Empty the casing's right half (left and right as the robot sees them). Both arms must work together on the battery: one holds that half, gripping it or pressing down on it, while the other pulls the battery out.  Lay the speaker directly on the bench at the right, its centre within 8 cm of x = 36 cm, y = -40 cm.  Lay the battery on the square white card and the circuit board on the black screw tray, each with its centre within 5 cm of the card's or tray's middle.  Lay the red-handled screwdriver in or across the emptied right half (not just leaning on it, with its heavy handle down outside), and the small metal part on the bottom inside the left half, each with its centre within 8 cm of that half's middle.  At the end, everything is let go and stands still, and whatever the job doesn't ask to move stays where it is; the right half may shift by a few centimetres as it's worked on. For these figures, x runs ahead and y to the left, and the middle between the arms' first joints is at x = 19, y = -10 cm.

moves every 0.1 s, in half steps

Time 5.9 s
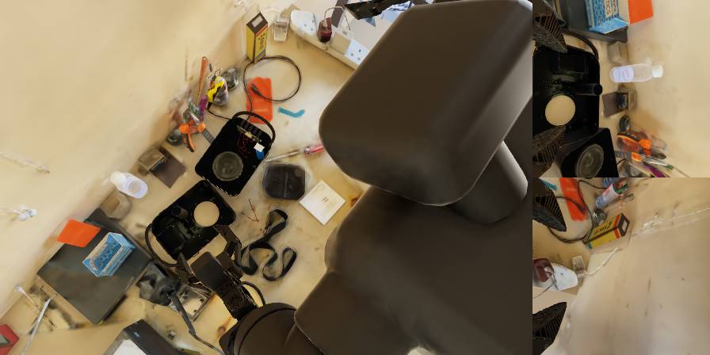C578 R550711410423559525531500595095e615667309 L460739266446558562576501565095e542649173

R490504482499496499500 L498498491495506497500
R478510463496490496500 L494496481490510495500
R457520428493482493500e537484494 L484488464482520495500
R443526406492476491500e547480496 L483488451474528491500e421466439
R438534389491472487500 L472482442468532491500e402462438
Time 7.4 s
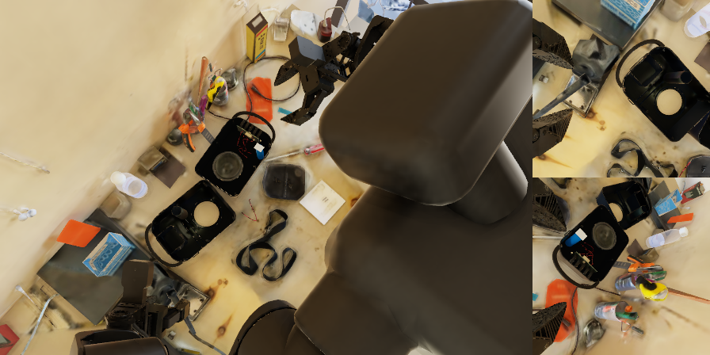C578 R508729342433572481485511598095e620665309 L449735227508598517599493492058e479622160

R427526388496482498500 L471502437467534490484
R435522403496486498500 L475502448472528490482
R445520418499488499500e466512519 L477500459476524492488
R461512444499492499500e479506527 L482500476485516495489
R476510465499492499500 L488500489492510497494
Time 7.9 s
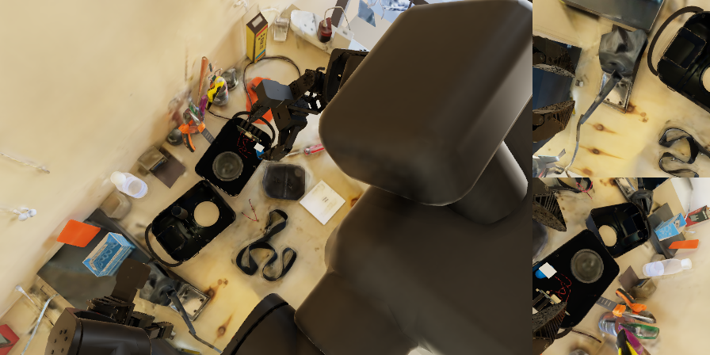C578 R494735319437572472473514595095e611668311 L444736214518598489593480471034e467619168

R488504487 L496500496
R496502496
hold
hold
R489516494 L500516492501508504500
R478530490 L502530485501514510500
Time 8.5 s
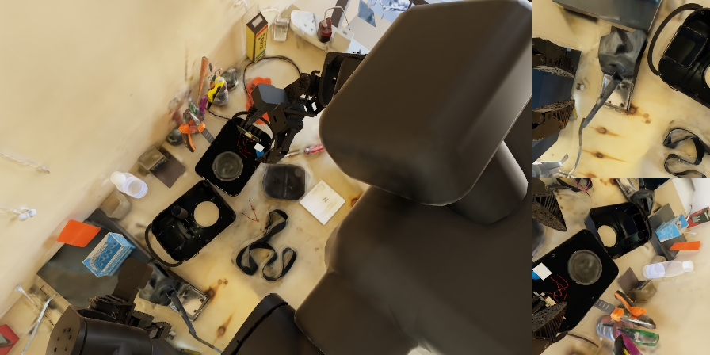C578 R492738318437572471473514595095e608669312 L443738213515598489592482466032e467620168

R459556478 L508554464499526517500
R445574474501498501500e445512517 L510572457502536523500
R444580470e438510523 L518580451502538520500
R447576477 L517580453499536520500
R454560482 L516574464498520510500
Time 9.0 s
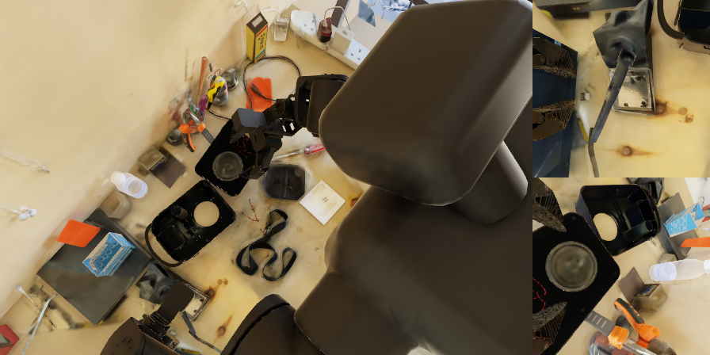C578 R480756312437572471472513595095e596671314 L443755205492599489580500440032e471623166

R461544481 L516568475
R472532487e465498526 L496548487
R479522489e474498534 L495534494
R489518502 L496524498
R491514502 L497518497
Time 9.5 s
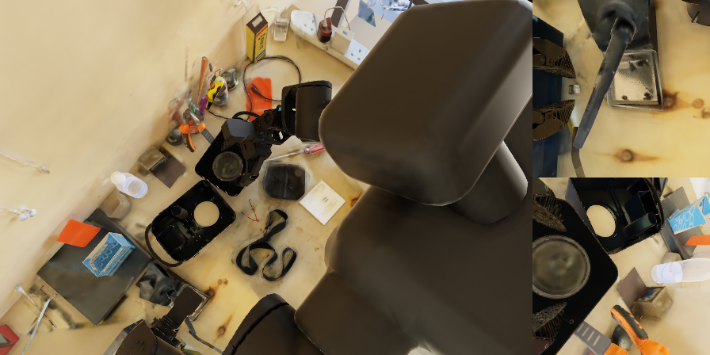C578 R474763309437572471472514595095e588671317 L444765202492599489579500439032e476632167

R496506498 L499508499
R497500497e497498511
Re498498513
hold
hold
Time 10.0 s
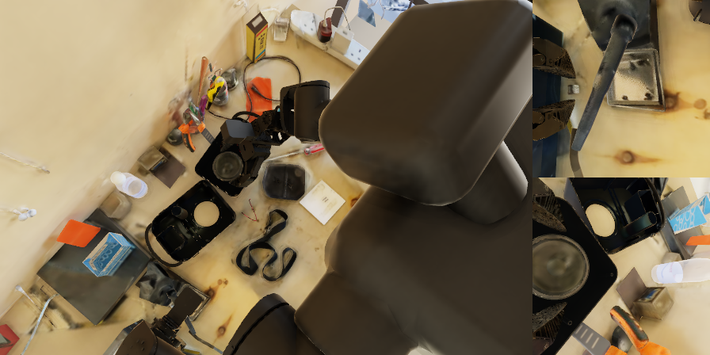C578 R474763309437572471472514595095e587671319 L443766202492599489579500439032e476632167

hold
hold
R500500500501500499460 L500502500
R500500500501500499460 L500502497
R497498500500500500460 L500504497
R499500501500500500460e499496523 L500504497
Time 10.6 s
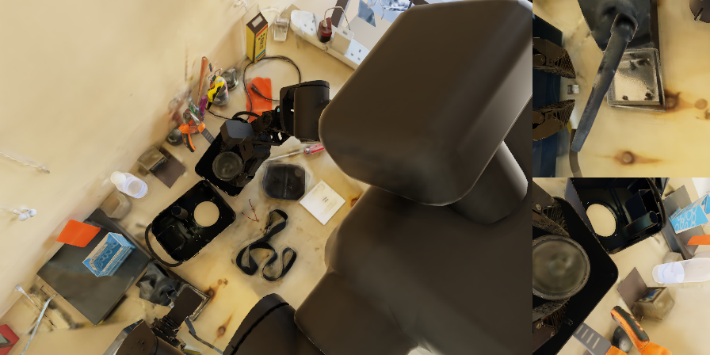C578 R474763309437572471472514595082e587671319 L444767202492599489579500439032e476633167

R499500501500500500460e500496527
R500500500500500500460
R500500500
hold
hold
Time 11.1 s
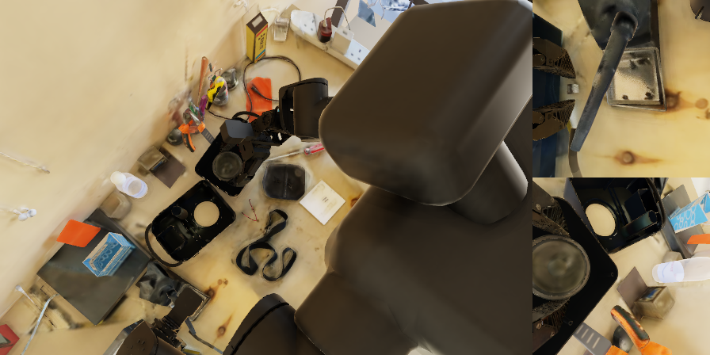C578 R474763309437572471472514595082e587671322 L444767202492599489579500439032e476633167

L500498500500500500468
L500498500500500500468
L500498500500500500477
L501498499500500500488
L501498499500500500488
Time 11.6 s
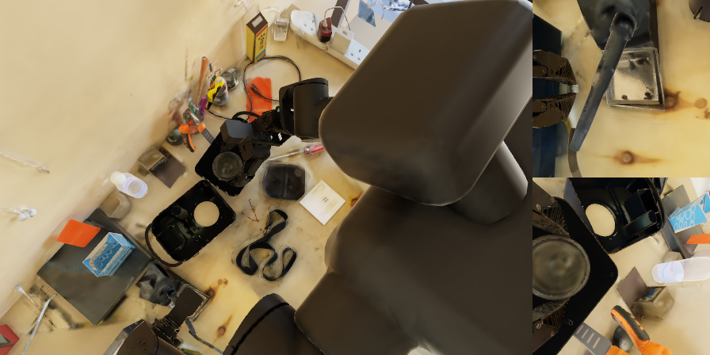C578 R474763309437572471473514595082e587671322 L444767202491599489579500439013e476633167

L500498497500500500488
hold
hold
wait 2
R503480500 L500480503
R503458500500502500490 L503462506
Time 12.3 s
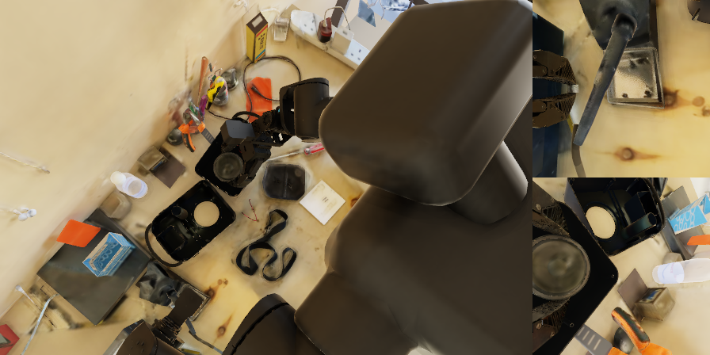C578 R474761308438573471473515595082e589670322 L444764202492599489579500439013e475629166

R501418507501508501490 L502430509
R504392510503512503490 L508408509
R513392512501512504490e550494511 L506406513
R525406516500510503490e549492513 L510416515
R560436537504512502490 L513438542503504495490
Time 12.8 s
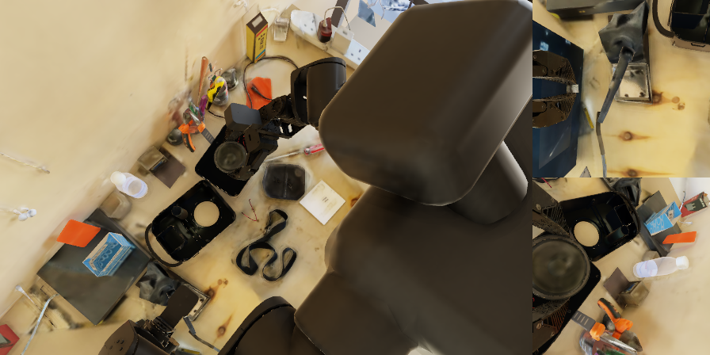C578 R478738311434572477482514597082e601669323 L446744206492599490580500439013e465612166

R585452550503516503490 L515454567506506492490
R617490556501516499490 L519476599513504488490
R625506562501514499490 L514490621519504488490
R630516561501514499490 L515500631521504487490
R630520561503514497490 L512502631521504487490
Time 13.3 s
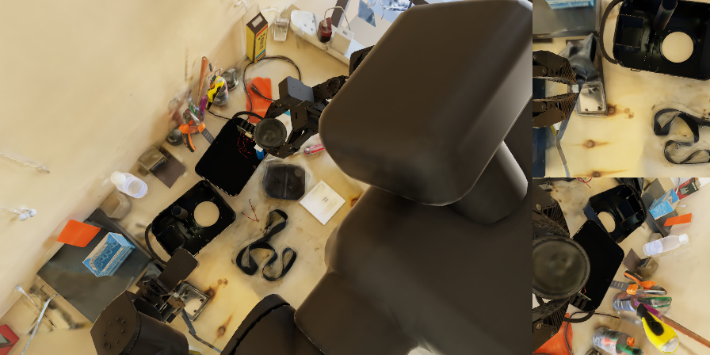C578 R505736325431571487495513599082e627659321 L451739231504600502576498435013e470623167

R630522558502514496490 L514504633521502487490
R630520558500512497490 L514504630518504487490
R629520557500512497490e573438470 L512502621518504487490
R633526558502514496490e562442464 L509500612518504490490
R626536557500516497490 L506516588513502491490
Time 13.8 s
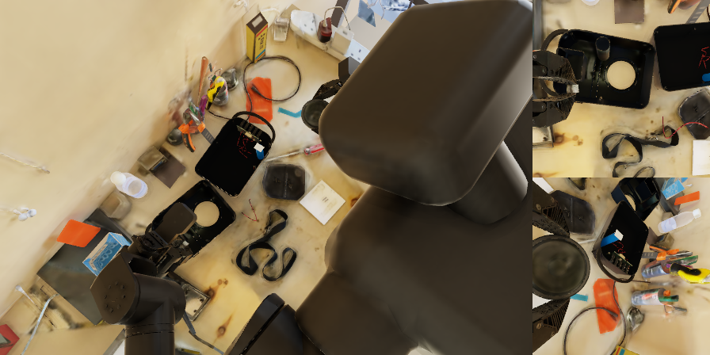C578 R532739339429571495506513599082e645646316 L455740258515598515574499432013e473641176

R623548554500514497490 L509532570510504491490
R608568549500514497490 L505564541506502495490
R594582542500514497490 L501586526
R565578531500512497490 L504584507
R541568525501510499490 L503568503
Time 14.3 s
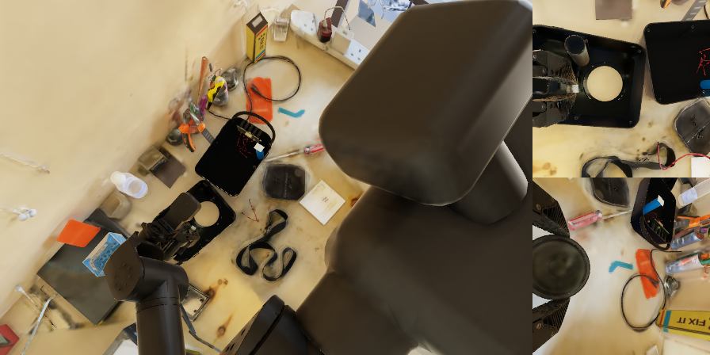C578 R558756350431572503518513598082e647644311 L457755269519596520573500431013e476652187

R517546517501506501490e472532487 L500550500
R512536513 L503538500
R502520514501504501490 L500526500
R502514511 L500520500
R497506505 L500510503
